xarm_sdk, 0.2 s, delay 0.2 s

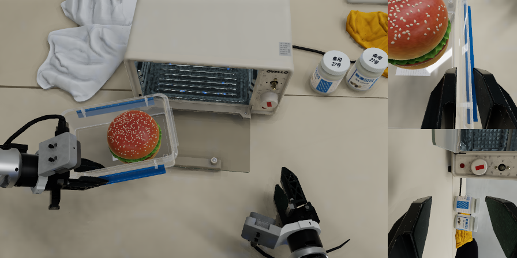R 288 -166 61, 95 16 -26, 27 -1 96, 52. L 277 146 105, 15 -79 -59, -98 -20 2, 15. Camera 92 -13 654, 45 1 -89, 3 -100 0
right.set_servo_cartesian([288.2, -165.9, 61.0, 105.4, -3.1, 98.7])
right.set_gripper_position(542)
left.set_servo_cartesian([276.7, 146.0, 105.0, 178.5, -53.6, -77.2])
left.set_gripper_position(161)

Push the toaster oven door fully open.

right.set_servo_cartesian([289.2, -179.4, 65.6, 103.7, -3.4, 98.3])
right.set_gripper_position(538)
left.set_servo_cartesian([280.2, 91.8, 103.8, 178.2, -53.0, -86.8])
left.set_gripper_position(0)
